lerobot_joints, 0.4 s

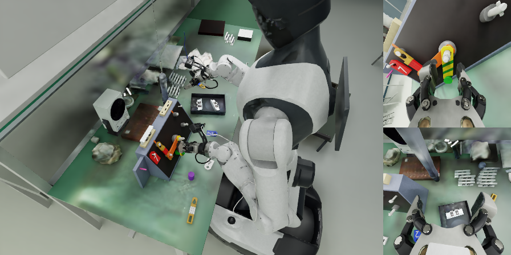R joints -88 -75 90 -126 -73 1 63, 463 -228 207, 81 16 -56, 17 -98 -3, 120. L joints 106 -72 -48 -110 129 29 -35, 338 110 97, 93 -2 -35, -24 -77 -59, 44. Camera 48 628 995, 26 -56 -79, -91 -41 0
{"right_j1.pos": -88.2, "right_j2.pos": -75.3, "right_j3.pos": 89.7, "right_j4.pos": -125.6, "right_j5.pos": -73.1, "right_j6.pos": 1.0, "right_j7.pos": 62.7, "right_grip.pos": 100, "left_j1.pos": 105.7, "left_j2.pos": -72.2, "left_j3.pos": -47.9, "left_j4.pos": -110.4, "left_j5.pos": 129.0, "left_j6.pos": 28.5, "left_j7.pos": -34.7, "left_grip.pos": 36}

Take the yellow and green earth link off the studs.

{"right_j1.pos": -88.2, "right_j2.pos": -75.3, "right_j3.pos": 89.7, "right_j4.pos": -125.6, "right_j5.pos": -73.1, "right_j6.pos": 1.0, "right_j7.pos": 62.7, "right_grip.pos": 100, "left_j1.pos": 105.5, "left_j2.pos": -72.5, "left_j3.pos": -47.8, "left_j4.pos": -109.8, "left_j5.pos": 129.2, "left_j6.pos": 28.6, "left_j7.pos": -34.6, "left_grip.pos": 0}
